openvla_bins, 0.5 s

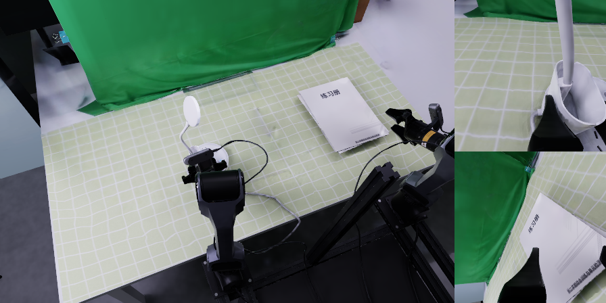R 546 -104 1125, -42 -48 77, 52 58 63, 76. L -95 32 1122, -35 -42 83, 91 -36 21, 40. Camera 1040, 0 -51 -86

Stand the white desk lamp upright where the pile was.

128 128 128 128 128 128 195 128 127 128 127 128 129 204
